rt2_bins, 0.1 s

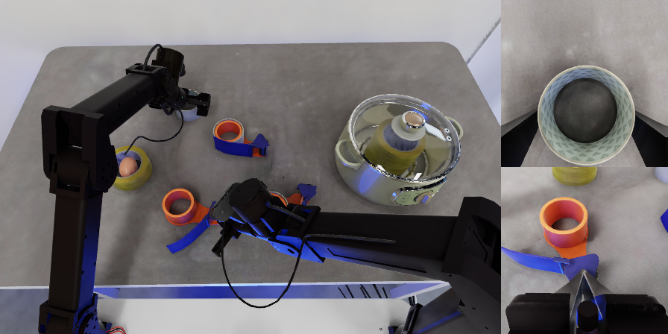R 240 66 66, 40 62 -68, 84 -55 0, 0. L 580 190 23, 48 -10 -87, -19 -98 0, 89. Camera -8 -4 687, 51 1 -86, 2 -100 0

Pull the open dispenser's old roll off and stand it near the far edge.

0 128 128 130 129 128 128 255 124 129 137 128 128 128 0
